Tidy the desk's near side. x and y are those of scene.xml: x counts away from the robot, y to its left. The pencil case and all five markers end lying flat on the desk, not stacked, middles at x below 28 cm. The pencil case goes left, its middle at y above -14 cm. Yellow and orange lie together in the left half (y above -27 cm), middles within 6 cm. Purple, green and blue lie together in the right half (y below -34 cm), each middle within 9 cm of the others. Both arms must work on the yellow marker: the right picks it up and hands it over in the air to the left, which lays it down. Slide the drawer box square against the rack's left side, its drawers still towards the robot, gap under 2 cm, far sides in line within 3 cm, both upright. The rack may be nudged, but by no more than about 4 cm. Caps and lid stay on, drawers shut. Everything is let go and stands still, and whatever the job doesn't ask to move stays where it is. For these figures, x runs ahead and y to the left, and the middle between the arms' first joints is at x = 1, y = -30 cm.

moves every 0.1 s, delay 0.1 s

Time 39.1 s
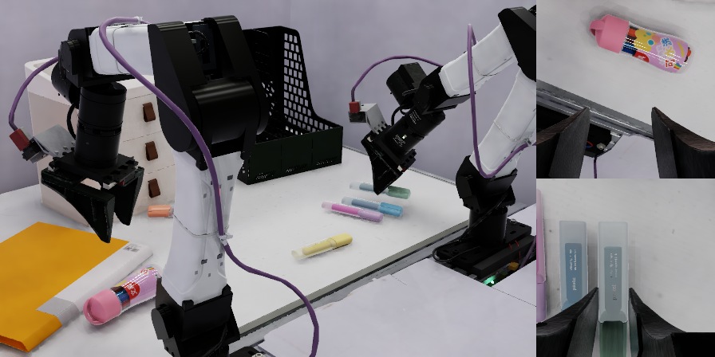C522 R553639583444576533548498588024 L444610480478597507532501595052

R506516504501505498490
R506516503500505498490
R504515500499504499490
R502511498498502501490
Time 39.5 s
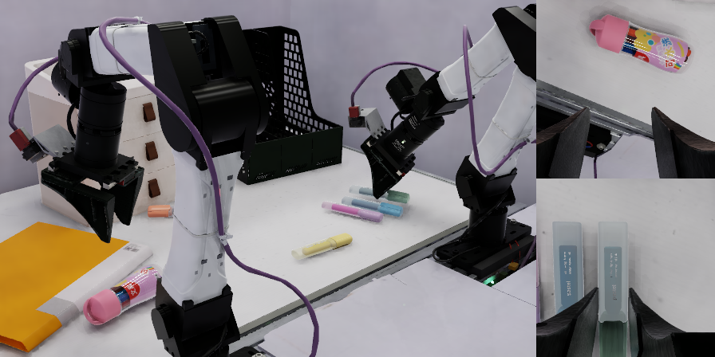C522 R553640584444576533548497587024 L444610480478597507532501595052

R500510496498501502490
R500510495498501501490
R502510495
R502510497498502500490
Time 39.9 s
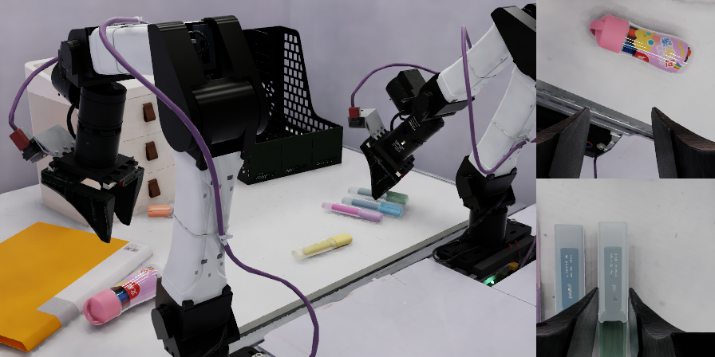C522 R552640584443575533548498588024 L444610480478597507532501595052

R503510497498503500490
R503510497498502500514
R503510496498502500509
R503509497498502499508
